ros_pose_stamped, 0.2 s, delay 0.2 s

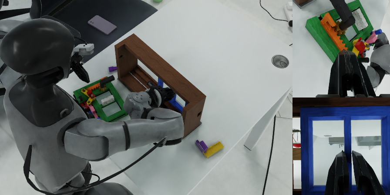R 354 -89 100, 86 -7 -50, 8 100 0, 10. L 215 169 58, 2 -78 -63, -71 -46 54, 0. Camera -168 -475 1054, 40 38 -84, 69 -72 0
right_pose: {position: {x: 0.3538, y: -0.0891, z: 0.1003}, orientation: {x: 0.037, y: 0.864, z: -0.020, w: 0.501}}
right_gripper: {position: 0.0099}
left_pose: {position: {x: 0.2150, y: 0.1690, z: 0.0583}, orientation: {x: 0.835, y: -0.341, z: 0.172, w: 0.395}}
left_gripper: {position: 0.0000}

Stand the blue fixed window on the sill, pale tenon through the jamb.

right_pose: {position: {x: 0.3522, y: -0.1049, z: 0.1005}, orientation: {x: 0.038, y: 0.865, z: -0.021, w: 0.500}}
right_gripper: {position: 0.0000}
left_pose: {position: {x: 0.2151, y: 0.1692, z: 0.0582}, orientation: {x: 0.836, y: -0.341, z: 0.172, w: 0.395}}
